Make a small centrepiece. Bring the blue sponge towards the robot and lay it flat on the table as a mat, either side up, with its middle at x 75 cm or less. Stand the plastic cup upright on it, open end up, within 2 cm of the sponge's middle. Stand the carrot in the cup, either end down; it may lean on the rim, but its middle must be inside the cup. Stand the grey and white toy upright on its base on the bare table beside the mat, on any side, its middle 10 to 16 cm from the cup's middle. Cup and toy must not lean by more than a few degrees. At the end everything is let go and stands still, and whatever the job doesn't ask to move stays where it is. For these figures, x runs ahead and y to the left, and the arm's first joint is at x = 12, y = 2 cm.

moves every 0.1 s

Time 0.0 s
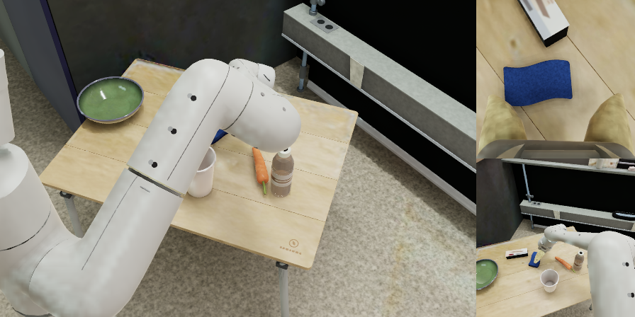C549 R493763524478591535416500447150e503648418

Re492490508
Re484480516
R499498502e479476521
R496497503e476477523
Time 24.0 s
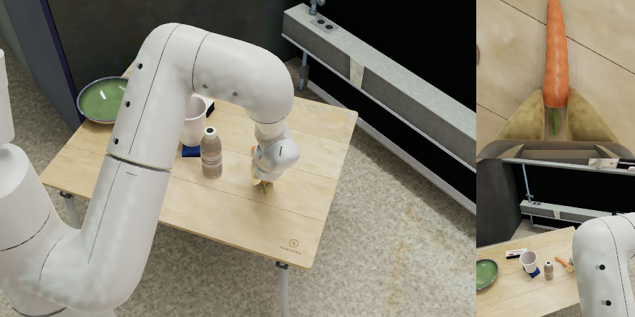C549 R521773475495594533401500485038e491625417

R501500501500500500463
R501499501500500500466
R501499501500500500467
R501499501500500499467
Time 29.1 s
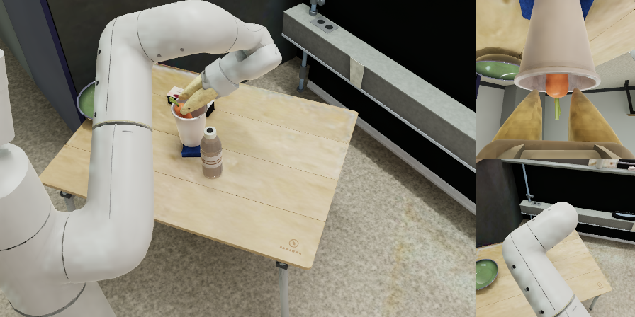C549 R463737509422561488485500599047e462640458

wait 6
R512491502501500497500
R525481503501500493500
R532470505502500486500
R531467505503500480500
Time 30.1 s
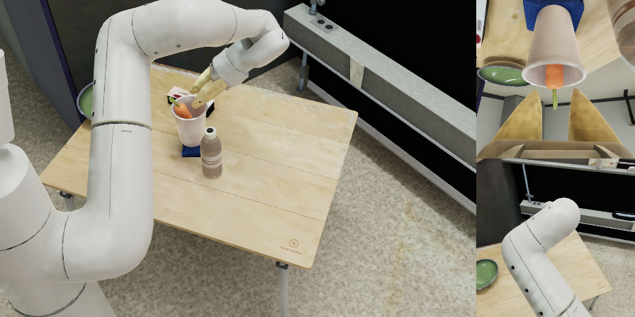C549 R472731509428569489485501599047e461637456

R522464506505500476500e470456484
R514464506505499474500e461453483
R507466506505499478500
R503471507504499483500
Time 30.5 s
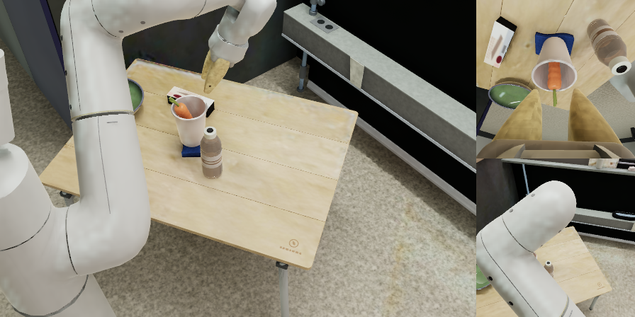C549 R483718511460591494486500599047e448620450

R499484505502499491500
R496493504
hold
hold
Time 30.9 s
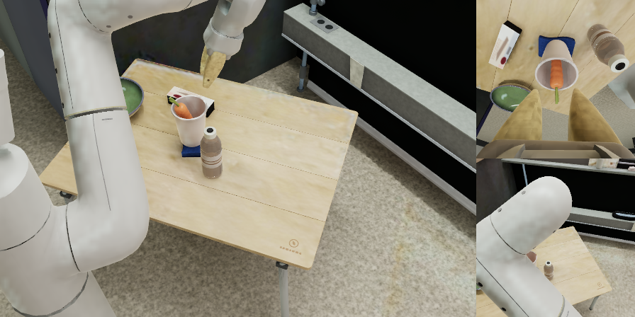C549 R482715512464593495485499599047e443617449

hold
hold
hold
hold
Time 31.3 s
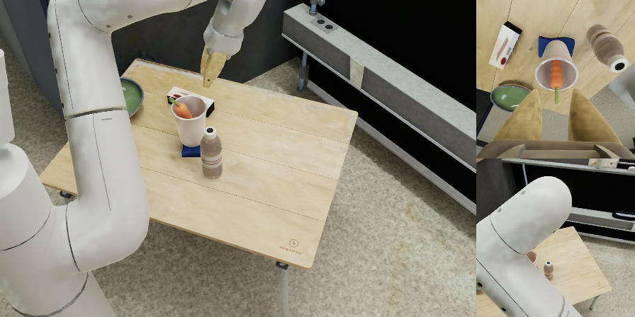C549 R483715512464593495485499599047e443617449

hold
hold
hold
hold
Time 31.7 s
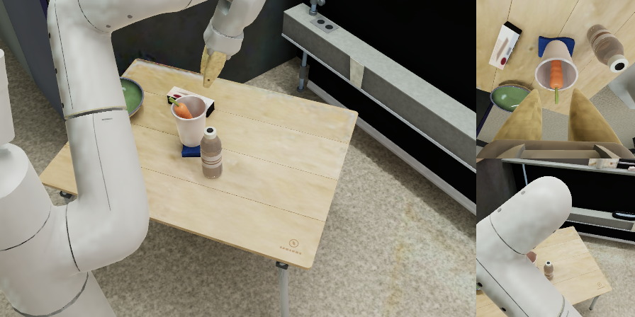C549 R483715512464593495485500599047e443617449

hold
hold
hold
hold
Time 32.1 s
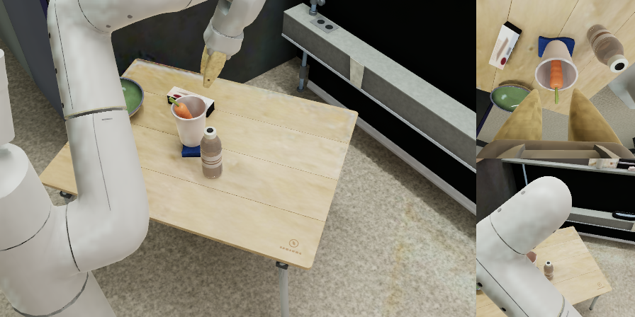C549 R483715512464593495485500599047e443617449

done
